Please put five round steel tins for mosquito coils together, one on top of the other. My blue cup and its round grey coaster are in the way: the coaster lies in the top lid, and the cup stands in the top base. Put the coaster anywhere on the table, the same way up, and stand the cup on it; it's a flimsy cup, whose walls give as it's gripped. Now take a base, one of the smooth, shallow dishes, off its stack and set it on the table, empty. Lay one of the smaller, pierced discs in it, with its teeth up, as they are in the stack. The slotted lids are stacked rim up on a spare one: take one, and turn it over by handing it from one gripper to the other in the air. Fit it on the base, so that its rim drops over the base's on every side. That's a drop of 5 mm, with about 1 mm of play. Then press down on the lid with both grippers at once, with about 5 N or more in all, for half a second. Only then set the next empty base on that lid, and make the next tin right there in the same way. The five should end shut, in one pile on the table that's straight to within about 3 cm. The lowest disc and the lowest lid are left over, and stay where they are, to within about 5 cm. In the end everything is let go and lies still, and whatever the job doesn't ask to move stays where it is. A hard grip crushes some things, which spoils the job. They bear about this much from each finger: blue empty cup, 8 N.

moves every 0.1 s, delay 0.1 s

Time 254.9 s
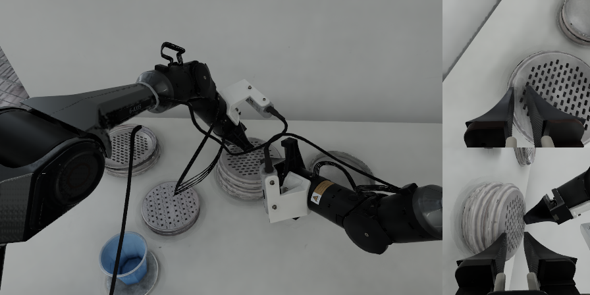C545 R524603335451541577479409535026 L511607357545585529553501415016

R502509496498500498500 L499510495497502502500
R503511495497500497500 L498512494497502503500
R503512495496500497500 L498513494496502503500
R503511495496500497500 L498513493496502503500
R503512495496500497500 L498513494496502502500
R503512495496500497500 L498513494496502502500
R503511495497500497500 L498513494496502502500
R503511495497500497500 L498513494496502502500
R503511495496500497500 L498512494496502502500
R503511495497500497500 L498512494497502502500
R502510495497500497500 L498511494497502502500
R502509495497500498500 L498510495497501502500
R502509496497500498500 L498510495497501502500
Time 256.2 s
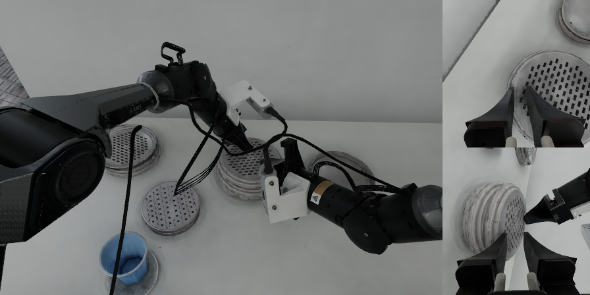C545 R524603335452541577478409535025 L511607357545585529552501415016

R502509496497500498500 L499509495497501502500
R502508496497500498500 L499509496497500501500
R502508496 L499508497
R502507497 L499507498
R502507497 L499506498
R502507497 L499506498
R502507497 L499506498
R502507497 L499506498
R502507497 L499506498
R502507497 L499506498
R502507497 L499506498
R502507497 L499506498
R502507497 L499506498
R502507497 L499506498
R500487499501500501500 L502486502501499499500
R498466502504500503500 L504466505503498497500
R499468502503500503500 L499455506503493496500
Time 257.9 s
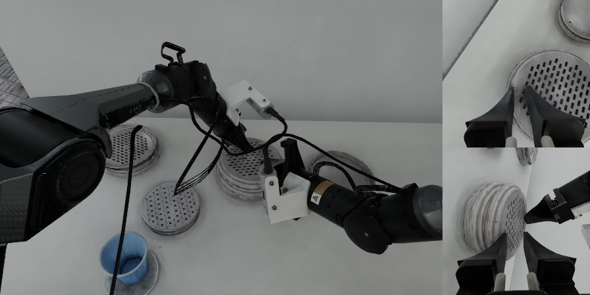C545 R525603334453544576476410537025 L511607356544586525551499414016

R498469503504501505500 L494444510505487495500
R495468505506501507500 L494440514508486494500
R498457501503504513500 L492445512508486494500
R502445497499507519500 L489454508507488495500
